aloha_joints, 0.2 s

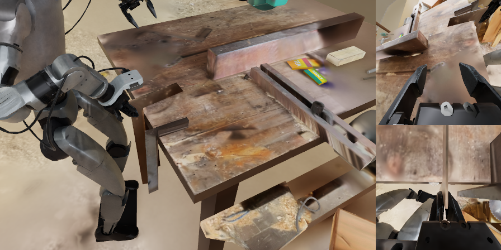R joints -1 -48 -4 -37 71 73 -19, 230 -182 5, 52 20 -83, 35 -94 -1, 2. L joints -34 78 -12 -40 -47 47 -33, 280 94 146, 49 -63 -60, -87 -32 -36, 58. Camera 296 -749 497, 10 71 -70, 99 -13 1
[-0.590, 1.366, -0.202, -0.703, -0.819, 0.816, -0.584, 0.71, -0.016, -0.839, -0.066, -0.642, 1.231, 1.277, -0.326, 0.03]

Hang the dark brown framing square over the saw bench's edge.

[-0.590, 1.366, -0.202, -0.703, -0.819, 0.816, -0.584, 0.71, -0.025, -0.839, -0.056, -0.636, 1.223, 1.277, -0.324, 0.00]
